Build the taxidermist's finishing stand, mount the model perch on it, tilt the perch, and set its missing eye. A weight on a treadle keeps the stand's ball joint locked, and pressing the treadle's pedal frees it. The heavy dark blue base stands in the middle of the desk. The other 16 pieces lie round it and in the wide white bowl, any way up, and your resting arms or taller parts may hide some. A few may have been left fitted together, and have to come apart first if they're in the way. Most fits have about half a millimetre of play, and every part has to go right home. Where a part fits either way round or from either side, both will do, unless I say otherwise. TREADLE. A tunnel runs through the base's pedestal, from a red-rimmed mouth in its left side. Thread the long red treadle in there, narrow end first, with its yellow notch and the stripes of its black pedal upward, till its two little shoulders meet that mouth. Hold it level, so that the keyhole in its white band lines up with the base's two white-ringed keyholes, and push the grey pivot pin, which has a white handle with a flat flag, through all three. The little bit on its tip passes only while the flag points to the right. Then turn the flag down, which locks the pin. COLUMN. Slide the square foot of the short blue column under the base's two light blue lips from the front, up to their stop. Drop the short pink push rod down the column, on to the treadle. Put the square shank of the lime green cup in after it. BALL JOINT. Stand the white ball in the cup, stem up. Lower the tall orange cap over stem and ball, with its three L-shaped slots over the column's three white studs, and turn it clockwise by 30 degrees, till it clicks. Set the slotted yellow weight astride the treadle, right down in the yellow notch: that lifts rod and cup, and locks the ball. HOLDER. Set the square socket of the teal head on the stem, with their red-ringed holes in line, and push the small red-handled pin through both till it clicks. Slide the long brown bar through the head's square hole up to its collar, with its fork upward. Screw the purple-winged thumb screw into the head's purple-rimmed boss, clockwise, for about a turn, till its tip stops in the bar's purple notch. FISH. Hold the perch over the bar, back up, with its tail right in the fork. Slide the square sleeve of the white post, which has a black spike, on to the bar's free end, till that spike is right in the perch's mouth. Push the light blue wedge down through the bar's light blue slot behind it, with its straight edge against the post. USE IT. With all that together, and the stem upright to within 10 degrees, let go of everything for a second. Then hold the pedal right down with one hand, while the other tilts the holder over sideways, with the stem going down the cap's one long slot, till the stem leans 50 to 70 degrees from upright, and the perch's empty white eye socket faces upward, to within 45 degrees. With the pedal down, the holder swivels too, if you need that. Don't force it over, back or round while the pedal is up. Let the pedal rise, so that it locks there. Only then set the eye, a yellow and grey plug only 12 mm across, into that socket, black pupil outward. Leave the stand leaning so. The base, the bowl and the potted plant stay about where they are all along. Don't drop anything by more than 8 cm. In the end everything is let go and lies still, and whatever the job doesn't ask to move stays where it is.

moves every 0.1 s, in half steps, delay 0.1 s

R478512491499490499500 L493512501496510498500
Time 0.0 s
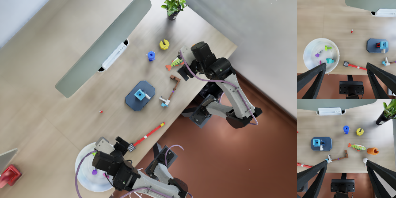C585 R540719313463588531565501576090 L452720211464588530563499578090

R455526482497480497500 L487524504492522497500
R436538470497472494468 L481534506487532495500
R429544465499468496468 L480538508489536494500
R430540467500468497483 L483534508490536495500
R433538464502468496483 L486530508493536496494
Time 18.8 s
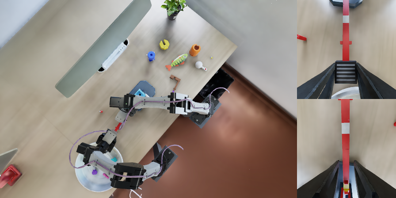C585 R464782256486597478415500552033 L440782219527586544584501446044

R505476506
R509450513500504500500
R515442516506518503500
R514432517511534506500
R515436519514546512500
R514452517515552513500
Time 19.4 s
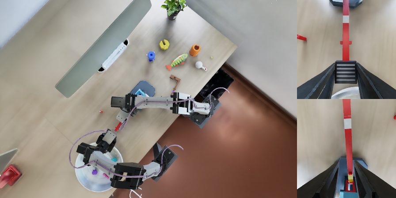C585 R468777258487597482420500560033 L440782219527586544584501446044

R512472519515556513500 L494500505500504500490
R507480516515556516500 L490500512500508500490
R501480513515556522500 L485504519500512500490
R501476513513556526500 L489510521499514499490
R498472515512556530500 L494516520499514496490
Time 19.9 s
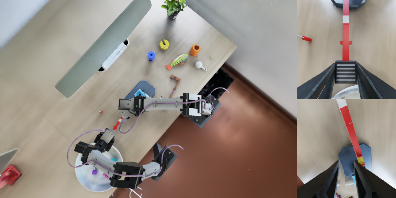C585 R477775261482598498446491584033 L437780222527586544583502444044

R498470515510556531500 L494514517499514496490
R498472518510556534500 L494512517499516496490
R499474517509556536500 L494512517499516499490
R502474517507554537506 L495512518497516497490
R501472516506554538506 L497514517497516497490
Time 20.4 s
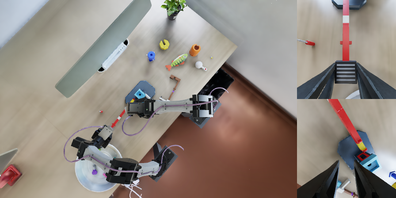C585 R483775263474596511474482595034 L434781226530586542579502439044

R501472518504554543506 L498514510497512497490
R501472518503554544500 L504514502497508497490
R505474520503554544500 L509514495496506496490
R504472519501554545500 L507512496497506497490
R505472520500552547500 L506514495497506497490
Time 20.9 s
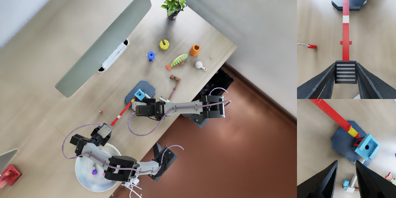C585 R492775266464590525511478597041 L433781228532585541576502435044

R508472520500552547500 L504514496
R509472522500552550500 L504512496
R509472522498550551500 L503508497
R508474523498548551500
R504472521497544549500
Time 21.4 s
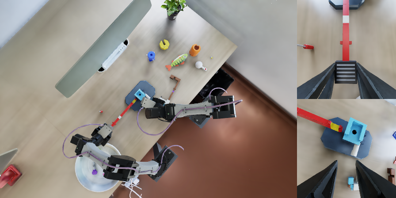C585 R500776270457583536542483589041 L434783228534585540575501434044

R495472518497536544500
R485476516499528537500
R478480518500522533500
R477484519502518528500
R480488519502516526500
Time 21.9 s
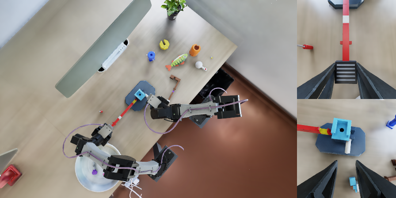C585 R503777272452577541557492582041 L434783228534585539575501433044

R480488519502516526500
R481490521501516524500
R481488518504514521500
R480486516504510519500
R481484515504508516500
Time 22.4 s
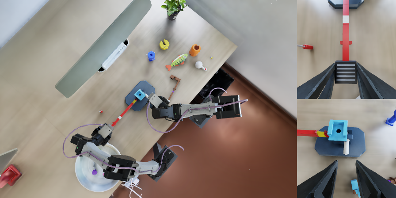C585 R503778273449575543562497579041 L434783228534585539575501433044

R483486514504506513500
R485488514504506510500
R487488512504506510500
R488490511504506507500
R493494507504504504500
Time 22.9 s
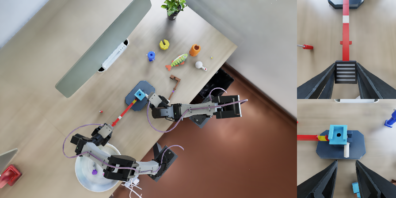C585 R501776274446572545564500577041 L434783228534585539575501433044

R496498504
hold
hold
hold
hold
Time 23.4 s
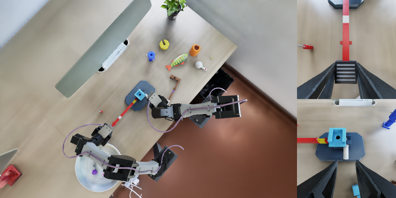C585 R500776275446571546565499576041 L434783228534585539575501433044

R490510504499500501500
R481518509497500503500
R480520511
R478516509496498504500
R479510504497494506500
R479510501496492504500
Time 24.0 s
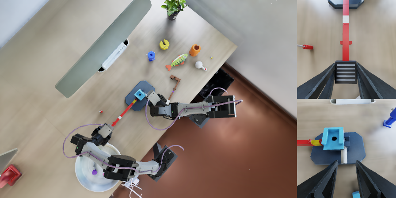C585 R498780278447570548567500574041 L434783228534585539575501433044

R482512498497492503500
R485514498497492500500
R485514498497492500500
R486510497497492500500
R486506494497492500500
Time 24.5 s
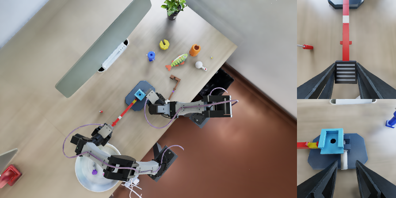C585 R497782280447570548567500574041 L434783228534585539575501433044

R489502491496492501500
R489500491496492501500
R492498491497494500500
R492500491497494500500
R493500493497494500500
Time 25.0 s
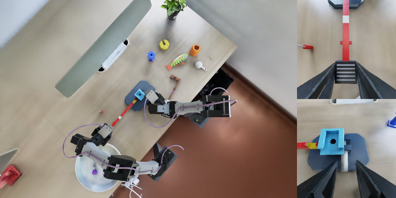C585 R496783280446570547566500575041 L434783228534585539575501433044

R495498494
R494498497
R496496498
R497496500
hold
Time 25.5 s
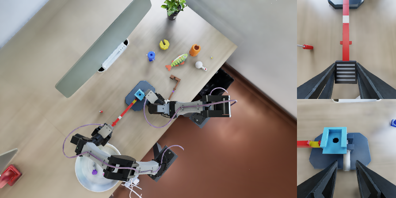C585 R495783279445571545564501577041 L434783228534585539575501433044

hold
hold
R499498501500502500460
R499498501500502500460
R501500501500502500481
R500500500500500500486
